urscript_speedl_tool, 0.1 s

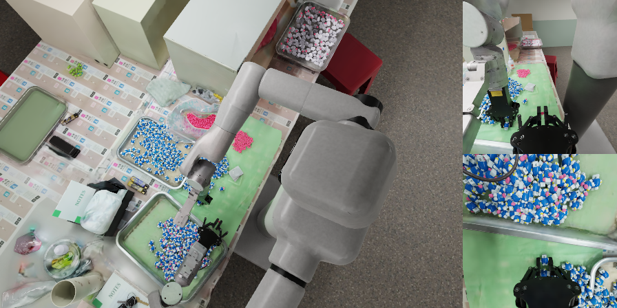R -117 1093 144, -11 98 -19, -88 -1 48, 17. L -43 985 54, 50 28 82, 85 0 -52, 6. Camera 1106, 0 96 29, 100 0 0

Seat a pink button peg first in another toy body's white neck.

speedl(in_tool([0.000, -0.002, 0.006, 0.01, 0.02, -0.03]), a=5) # right
rq_move(215) # right
speedl(in_tool([0.000, 0.000, 0.000, 0.00, 0.00, 0.00]), a=5) # left
rq_move(246) # left
